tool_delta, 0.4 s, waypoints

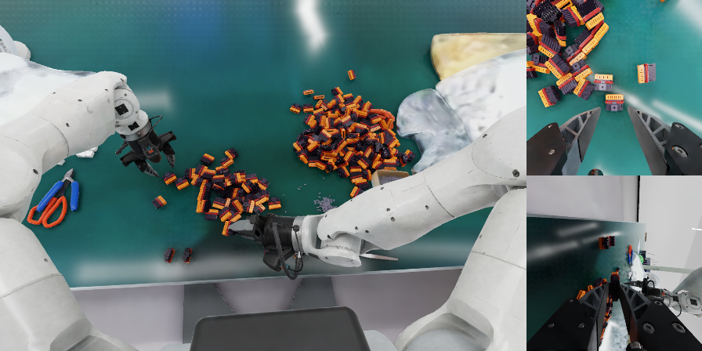R -66 615 195, -89 41 19, -40 -91 9, 14. L -292 661 386, 11 98 -14, -81 0 -59, 43. Camera 713, 0 88 48, 100 0 0

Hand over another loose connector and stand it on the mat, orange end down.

R512476494530500500494 L500501505500500500501
